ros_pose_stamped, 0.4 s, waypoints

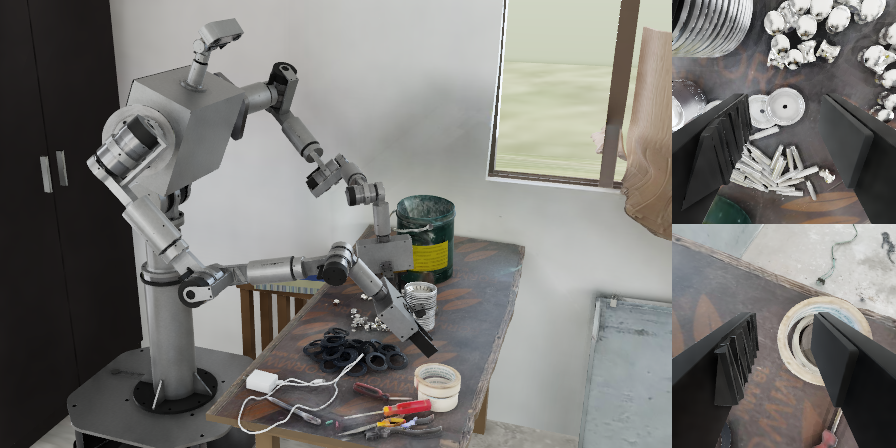R 651 -228 105, 59 26 -76, 41 -91 1, 38. L 475 78 57, 9 3 -100, -90 -42 -10, 50. Camera 959 -1682 928, -32 88 -34, 94 34 0
right_pose: {position: {x: 0.6511, y: -0.2278, z: 0.1054}, orientation: {x: -0.917, y: -0.199, z: -0.340, w: 0.070}}
right_gripper: {position: 0.0383}
left_pose: {position: {x: 0.4749, y: 0.0779, z: 0.0574}, orientation: {x: -0.842, y: 0.538, z: -0.030, w: 0.039}}
left_gripper: {position: 0.0495}

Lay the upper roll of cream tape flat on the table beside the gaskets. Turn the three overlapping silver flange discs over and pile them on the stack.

right_pose: {position: {x: 0.6490, y: -0.2265, z: 0.1019}, orientation: {x: -0.918, y: -0.199, z: -0.336, w: 0.070}}
right_gripper: {position: 0.0380}
left_pose: {position: {x: 0.4721, y: 0.0768, z: 0.0472}, orientation: {x: -0.843, y: 0.536, z: -0.030, w: 0.039}}
